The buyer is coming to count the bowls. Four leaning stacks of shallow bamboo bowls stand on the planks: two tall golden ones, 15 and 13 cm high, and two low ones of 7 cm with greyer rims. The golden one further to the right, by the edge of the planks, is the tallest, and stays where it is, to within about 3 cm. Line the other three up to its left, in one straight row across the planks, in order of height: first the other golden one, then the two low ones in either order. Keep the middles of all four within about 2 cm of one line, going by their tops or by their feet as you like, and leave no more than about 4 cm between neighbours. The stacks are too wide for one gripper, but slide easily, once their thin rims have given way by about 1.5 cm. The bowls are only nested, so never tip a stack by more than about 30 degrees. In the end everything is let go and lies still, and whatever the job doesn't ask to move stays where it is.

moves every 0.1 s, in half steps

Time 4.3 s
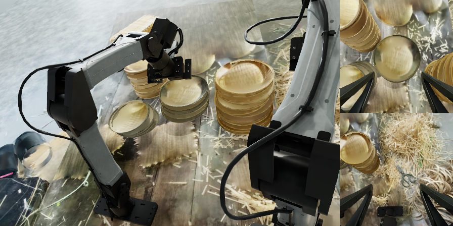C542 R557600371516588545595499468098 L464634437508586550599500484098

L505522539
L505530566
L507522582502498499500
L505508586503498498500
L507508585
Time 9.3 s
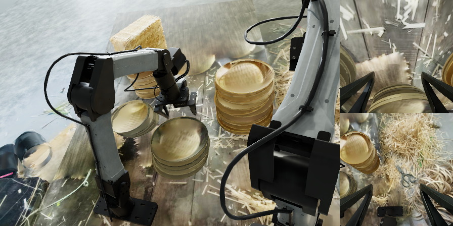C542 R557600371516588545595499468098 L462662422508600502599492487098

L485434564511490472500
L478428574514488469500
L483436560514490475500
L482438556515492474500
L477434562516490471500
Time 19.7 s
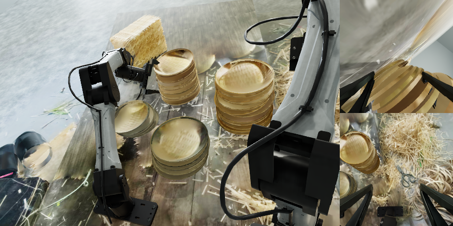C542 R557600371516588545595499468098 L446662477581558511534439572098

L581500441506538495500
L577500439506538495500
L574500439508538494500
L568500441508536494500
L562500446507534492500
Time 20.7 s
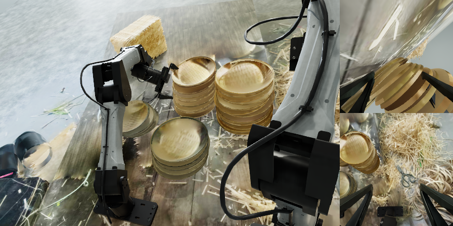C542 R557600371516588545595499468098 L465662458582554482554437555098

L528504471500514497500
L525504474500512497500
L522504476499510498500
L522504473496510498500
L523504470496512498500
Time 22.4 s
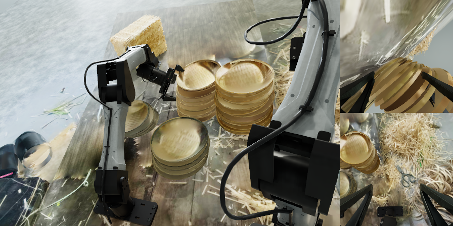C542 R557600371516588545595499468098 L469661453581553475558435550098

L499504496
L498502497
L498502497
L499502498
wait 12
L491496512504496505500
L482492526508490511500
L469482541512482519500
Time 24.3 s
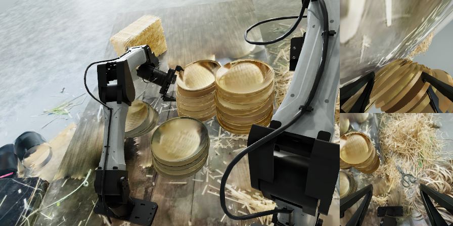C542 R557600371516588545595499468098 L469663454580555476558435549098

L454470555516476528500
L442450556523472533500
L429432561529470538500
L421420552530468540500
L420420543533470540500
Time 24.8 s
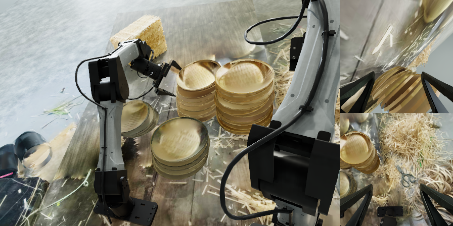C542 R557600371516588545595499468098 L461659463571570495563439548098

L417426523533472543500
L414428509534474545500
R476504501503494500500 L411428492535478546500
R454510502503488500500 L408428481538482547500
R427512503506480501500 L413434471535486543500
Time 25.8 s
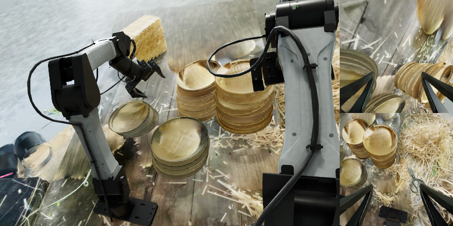C542 R536604372503585553600501492098 L440647450537590524582456537098

R420514497510476503500 L433458448532506536500
R422516496510476503500 L434462439531508537500
R426514498510478503500 L438468441529508536500
R428514497510478503500 L440472440528510534500
R428516497511478502500 L440478437527510535500
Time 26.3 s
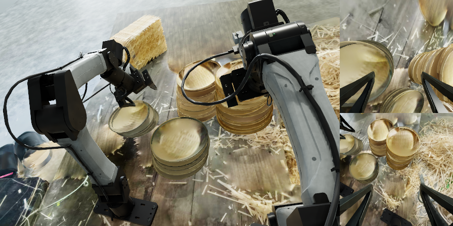C542 R516608373488580558599503517098 L432645434524591535592467523098

R429516496511478502500 L442480436525510534500
R428516497511478502500 L443484435525512534500
R428516497508478501500 L445486434525512534500
R428518497508478501500 L448490434524514535500
R430516497508480501500 L450492440523512533500
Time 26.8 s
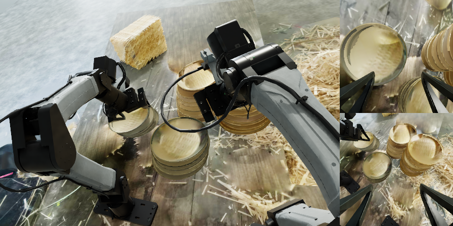C542 R499611373474576560593502538098 L426646417514590542598480508098

R439514499508484501500 L455494451523510530500
R450512497508488501500 L460494460519508526500
R462512499506492501500 L464492469517506522500
R469510498504494499500 L468492477514504519500
R483506500 L472490489512500516500
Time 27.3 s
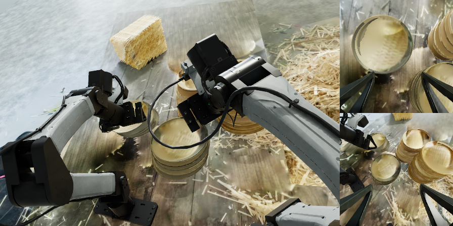C542 R488613372466573560588501548098 L422647408509587548600490498098

R486508501502500499500 L473490490509498516500
R486510501502500499500 L474492489508498514500
R483510500 L475492486510498513500
R484510502502500499500 L476492485510498513500
R485508504503500500500 L475494486508498511500
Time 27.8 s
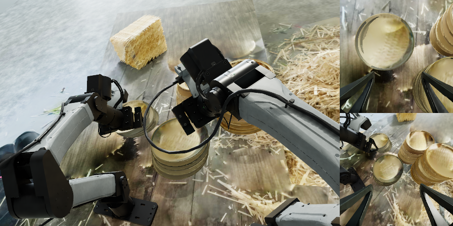C542 R485614372464572560586500551098 L421648405507586550600494495098

R485508504503498500500 L475494486507496512500
R488508501 L477494490506496511500
R493508500 L479492496507496510500
R496506501 L482490499506494508500
R498506501 L483490500506494508500
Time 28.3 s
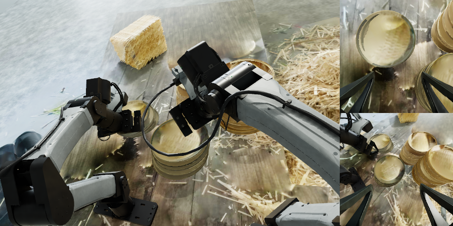C542 R483614372463571560585500552098 L420649403506586550600497493098

R498504501 L481488502505492506500
R498504501 L481488502505492506500
R498504501 L481488502505492506500
R500504503 L482488503506494505500
R501504502 L482488503506492505500
R501504502 L484488502506494505500
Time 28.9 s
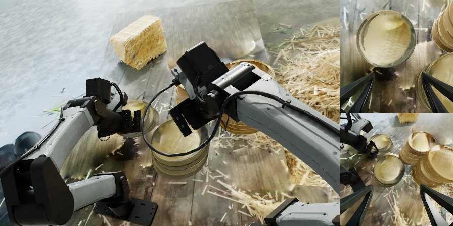C542 R483614373463571560585500552098 L420649403506586550600497493098

L484488502506494505500
L484488502506494505500
L484488502506492505500
L484488502506492505500
L486490501504494505500
L487492502504494505500
L487492502504494505500
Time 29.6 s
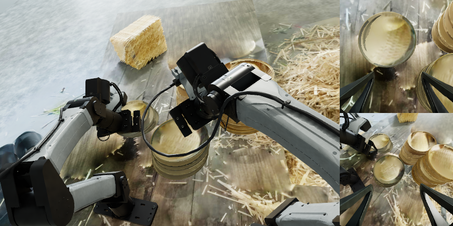C542 R483615373464571560586500551098 L420648403505586551600498494098

L487492502504494505500
L488492501504494505500
L488492501502494503500
L490492503504494502500
L492492503
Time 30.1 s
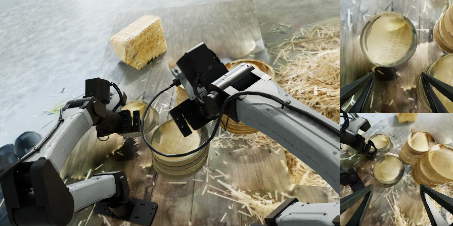C542 R483615373464571561586500551098 L419648403504586551600499494098

L491494502
L491494502
L491494502
L494494502
L494494502
L494496502
L496496501
L496496501
L492502499494496502500
L488510494486494505500
L484524492476492508500
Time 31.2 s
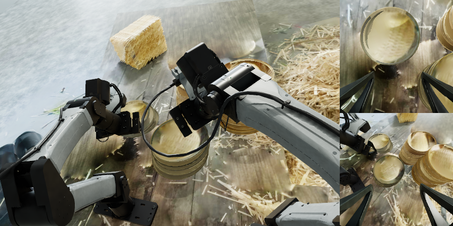C542 R483615373464571561586500551098 L418650402502588547600500496098

L480530497472488509500
L485542514474488509500
L490550527480488507500
L493544533489490506500
L499546541502494503500
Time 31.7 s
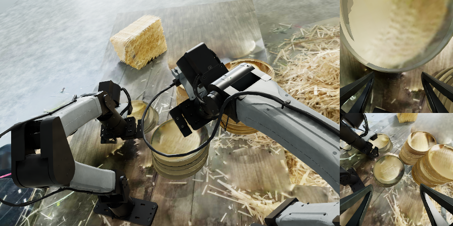C542 R483615373464571561586500551098 L416661402496596529600504499098

L506550548513498500500
L507546540515502496500
L508536527514504495500
L507520522514504495500
L508512521514506495500
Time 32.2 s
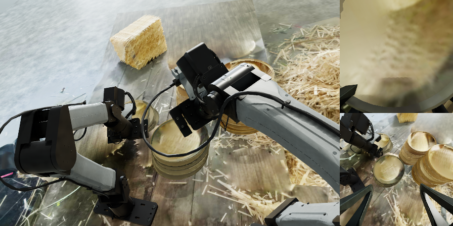C542 R483615373464571561586500551098 L417669412497591542600503499098

L507510520514506495500
L507506520514508495500
L506506518511504494500
L506504521509502496500
L502502523506494495500
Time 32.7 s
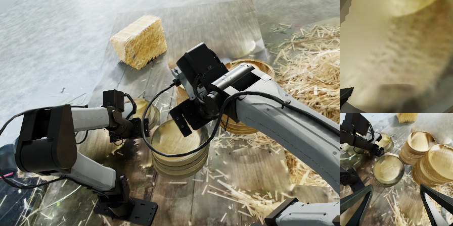C542 R483615373464571561586500551098 L417670416500587550600502498098

L499502528505490496500
L497500535508482497500
L493494543510478497500
L487488555512472499500
L485484566513468500500
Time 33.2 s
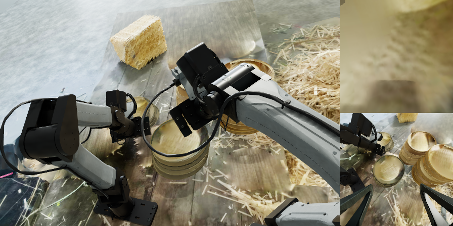C542 R483615373464571561586500551098 L416673421496586551600500507098

L478478587518460501500
L471478597521454504500
L463480601521454504500
L460480603522454506500
L464480585519460506500
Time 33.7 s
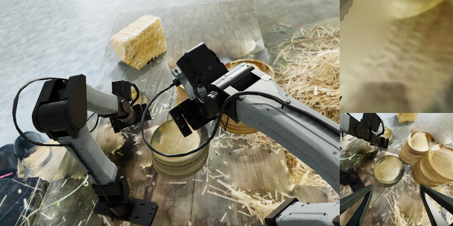C542 R483615373464571561586500551098 L411673437482581556596501530098

L460482583518462507500
L457482585518462507500
L459482581518466507500
L457484580518468507500
L452484579518468507500
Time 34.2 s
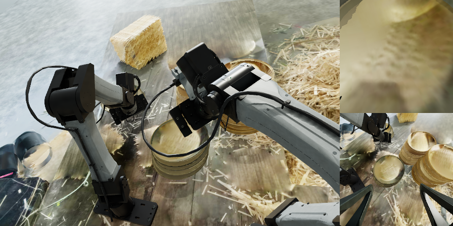C542 R483615373464571561586500551098 L406672451469576557589502546098

L452484576518472507500
L455484567516474508500
L461484555515478506500
L466486551512480506500
L468486544511484504500
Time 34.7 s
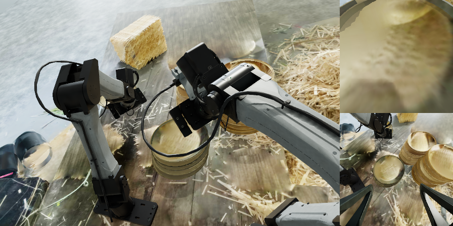C542 R483615373464571561586500551098 L400672461460571558584502555098

L471486542511486504500
L475486534511488504500
L477486532511488504500
L490476510506496501500
L501464492502504499500
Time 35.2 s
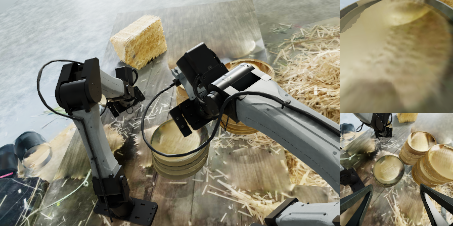C542 R483615373464571561586500551098 L398672463458570557582503557098

L502436466496518498500
L500410447494532495500
L489384446495542494500
L481378449497548492500
L476382448495554494500
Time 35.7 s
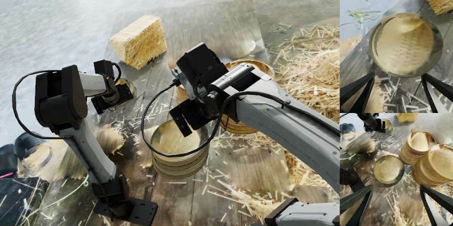C542 R483615373464571561586500551098 L393656450471577556591503542098

L474386449495556494500
L473378460499558496500
L471358474508560497500
L473352478513558498500
L474354475514558499500
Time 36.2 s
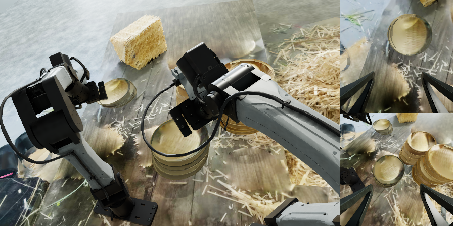C542 R483615373464571561586500551098 L383637435492585552599499517098

L484376482516550501500
L491394492520542503500
L502428503518530504500
L509450508515522504500
L510462510512514503500
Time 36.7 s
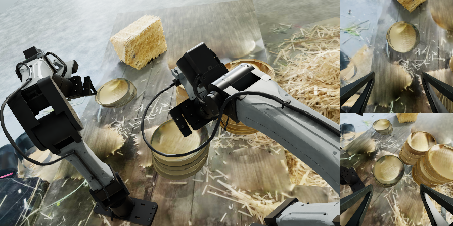C542 R483615373464571561586500551098 L381627432502583555600498499098

L507464510511508502500
L503464510511504502500
L502464509511504502500
L502464509511504502500
L502464509511504502500
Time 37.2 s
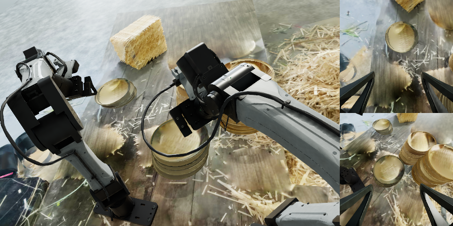C542 R483615373464571561586500551098 L381626432504583556600498497098

L502464509511502502500
L502464509511502502500
L500464507510502503500
L500464507510502503500
L500464510511502502500
L500464510511502502500
L500464510511502502500
L499464508510502503500
L500464507510502503500
L500472507508502501500
L502478503506502501500
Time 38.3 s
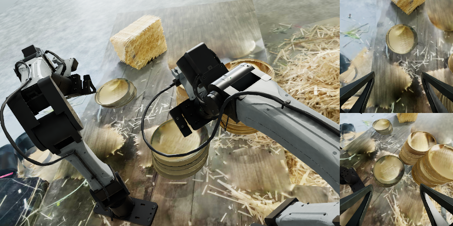C542 R483615373464571561586500551098 L381625433504582557600498496098

L502478503506502501500
L501478504507502502500
L501478504507502502500
L501478504507502502500
L501478504507502502500
L501478504507502502500
R496522498495498496500 L501478504507502502500
R494544495491496494500 L501478504506500501500
R492570493488494491500 L500484503
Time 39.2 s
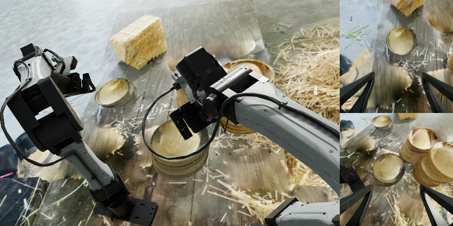C542 R483618372465572559586500552098 L381623433504581558600499496098

R491582492487492490500 L501492502
R490578490487492490500
R490580490484490489500
R490580490484490489500
R489586488484488489500
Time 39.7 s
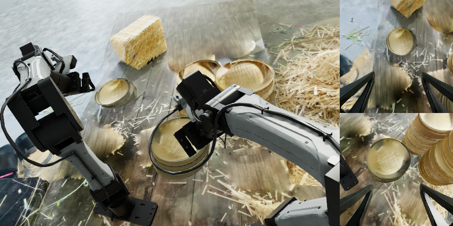C542 R481636371468581550583499555098 L381622433503581559600499495098

R488586487484488489500
R486588485483486488500
R488586487483486488500
R484586489483486488500
R483586490483486488500
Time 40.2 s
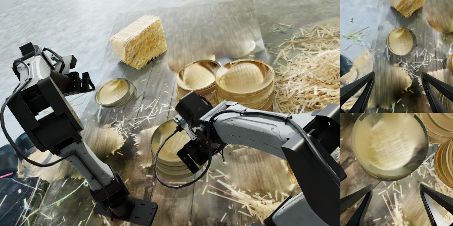C542 R479653369472588540580498561098 L381622433503581559600499495098

R483578490484486489500
R482572496482486489500
R477568502483484490500
R468552511486484491500
R460530523491486494500
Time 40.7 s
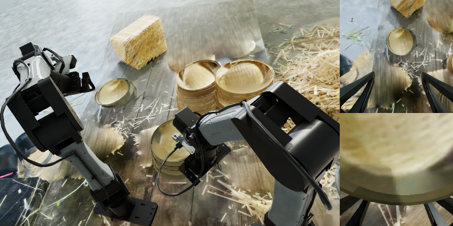C542 R477670368479594525575499567098 L381622433504581559600499496098

R449502536500492503500
R446488541506500508500
R440484543508508511500
R435486547510514513500
R428488557514522515500
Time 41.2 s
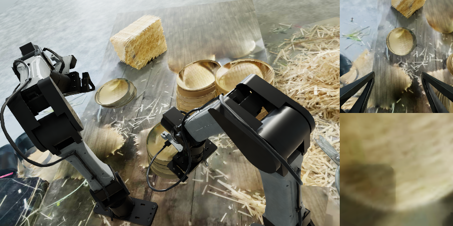C542 R466672375476593526574500568098 L381622433504581559600499496098

R424486565516528515500
R437486560515528514500
R444486565517530512500
R443484571520534513500
R443486573521532512500
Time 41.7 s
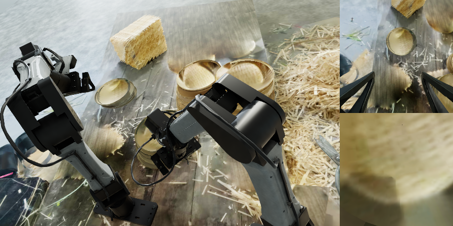C542 R452673385472588539582501557098 L381622433504581559600499496098

R445486577521536512500
R447486583523538510500
R456486578520536510500
R461486582522536509500
R463486588524538509500
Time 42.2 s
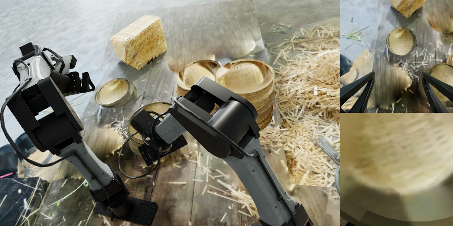C542 R442673397475581553590500543098 L381622433504581559600499496098

R467486580523534508500
R474486582525536506500
R477488590526538505500
R483488580524536505500
R491490584524536505500
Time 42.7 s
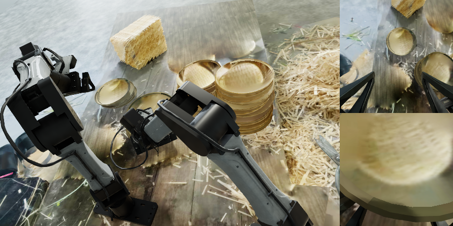C542 R435672411482572567596499526098 L381622433504581559600499496098

R494488592525538504500
R499490578522534503500
R508490577521534502500
R513490580523534500500
R514490585523534500500
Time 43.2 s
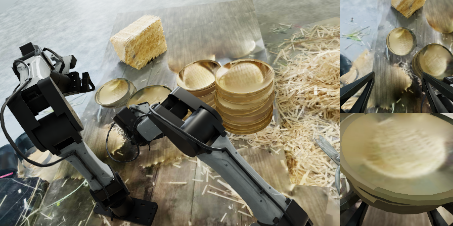C542 R431672423492562578599499512098 L381622433504581559600499496098

R521490582521532502500
R529492576518530501500
R533492570517530500500
R531492562514526499500
R532494556513524498500
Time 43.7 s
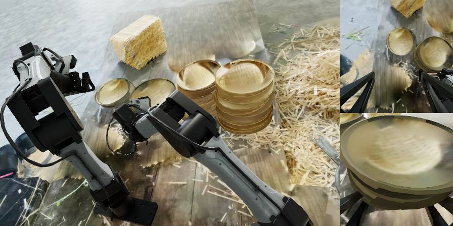C542 R431672433500556583600499501098 L381622433504581559600499496098

R531494547512522499500
R531496544510520497500
R530496540509520498500
R531498537509518498500
R530484510500516497500
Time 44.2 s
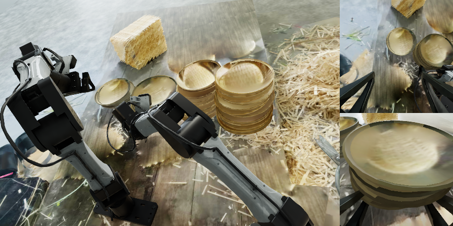C542 R432671438505552585600498496098 L381622433504581559600499496098

R531474484493512498500
R539438458484510499500
R545404436480506500500
R548370434480502507500
R541348439486500515500
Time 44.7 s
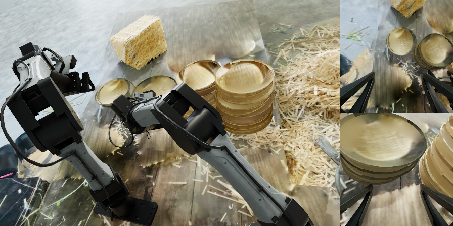C542 R441666428513564575599488493098 L381622433504581559600499496098

R543340445489498518500
R550350447488498517500
R558362451485498514500
R562368453485498514500
R564366462489500516500
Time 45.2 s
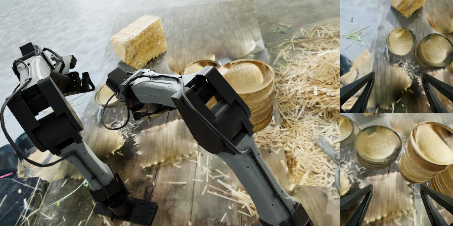C542 R451640414509575565599490499098 L381622433504581559600499496098

R559354465496500518500
R545366473500500517500
R536386481504500515500
R522424493504500512500
R516452501504500509500
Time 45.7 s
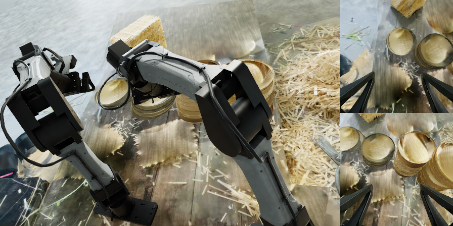C542 R459622407504579561600496499098 L381622433504581559600499496098

R511464504505500506500
R512466503506500505500
R512464503506502505500
R514464505506502505500
R514464505506502505500
R514464505506502505500
R514464505506502505500
R514464505506502505500
R514464505506502505500
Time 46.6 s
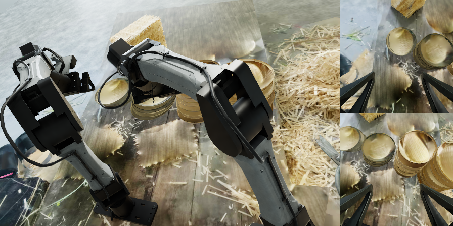C542 R459621407502579561600497500098 L381622433504581559600499496098

R511466504505502504500
R507474502
R503488500
hold
hold
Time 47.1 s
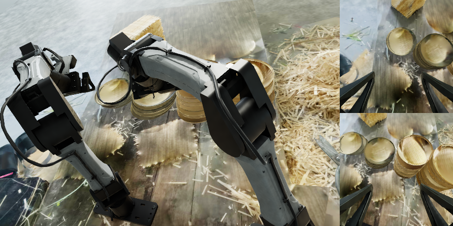C542 R460618407501578562600499499098 L381622433504581559600499496098

hold
hold
hold
hold
hold
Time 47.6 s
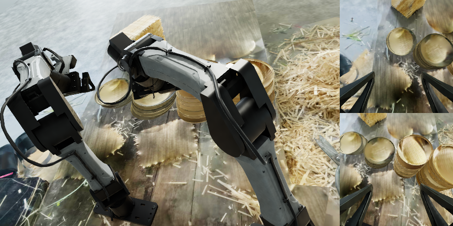C542 R460618407502578562600498499098 L381622433504581559600499496098

hold
hold
hold
hold
hold
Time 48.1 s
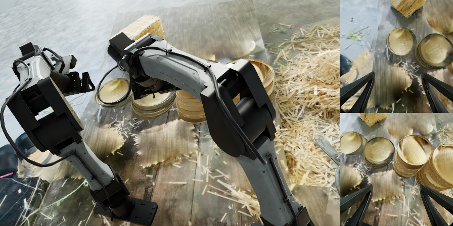C542 R460618407502578562600498499098 L381622433504581559600499496098

done
